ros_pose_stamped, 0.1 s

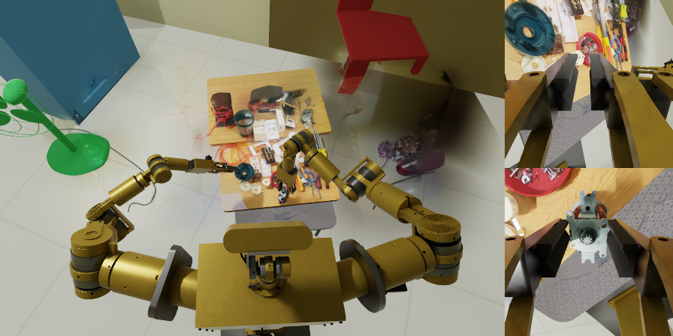R 448 -126 103, -1 0 -100, -65 -76 1, 36. L 518 119 223, 24 -72 -65, -17 -69 70, 12. Camera -156 23 1404, 50 0 -87, -4 -100 -2
right_pose: {position: {x: 0.4482, y: -0.1261, z: 0.1032}, orientation: {x: 0.937, y: -0.349, z: -0.005, w: 0.003}}
right_gripper: {position: 0.0356}
left_pose: {position: {x: 0.5180, y: 0.1186, z: 0.2227}, orientation: {x: 0.907, y: -0.028, z: 0.146, w: 0.393}}
left_gripper: {position: 0.0115}

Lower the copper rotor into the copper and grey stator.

right_pose: {position: {x: 0.4488, y: -0.1268, z: 0.1010}, orientation: {x: 0.937, y: -0.348, z: -0.005, w: 0.004}}
right_gripper: {position: 0.0252}
left_pose: {position: {x: 0.5168, y: 0.1184, z: 0.2207}, orientation: {x: 0.908, y: -0.029, z: 0.147, w: 0.392}}
left_gripper: {position: 0.0132}
